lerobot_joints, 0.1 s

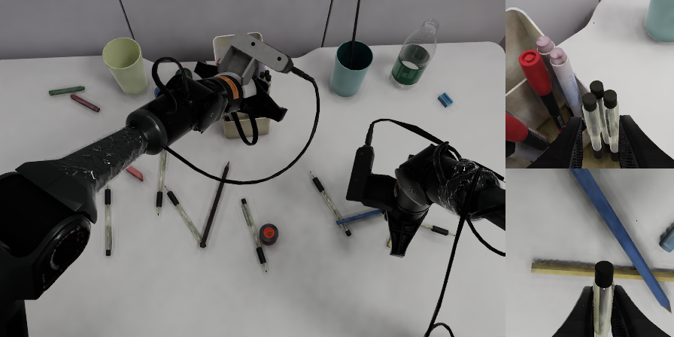R joints 17 94 -42 -17 40 -43, 251 -261 58, 6 -13 -99, 95 -30 9, 8. L joints -35 120 -89 2 17 2, 468 -27 142, 58 -42 -70, -59 -80 -1, 21. Camera 18 0 838, 39 -2 -92, -4 -100 0
{"right_j1.pos": 17.1, "right_j2.pos": 94.2, "right_j3.pos": -41.8, "right_j4.pos": -16.6, "right_j5.pos": 40.1, "right_j6.pos": -43.0, "right_grip.pos": 8, "left_j1.pos": -35.1, "left_j2.pos": 120.1, "left_j3.pos": -89.4, "left_j4.pos": 2.4, "left_j5.pos": 16.8, "left_j6.pos": 1.8, "left_grip.pos": 21}

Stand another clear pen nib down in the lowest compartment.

{"right_j1.pos": 14.5, "right_j2.pos": 85.5, "right_j3.pos": -37.1, "right_j4.pos": -12.5, "right_j5.pos": 35.3, "right_j6.pos": -47.3, "right_grip.pos": 0, "left_j1.pos": -35.4, "left_j2.pos": 116.5, "left_j3.pos": -85.2, "left_j4.pos": 3.3, "left_j5.pos": 15.7, "left_j6.pos": 1.6, "left_grip.pos": 21}
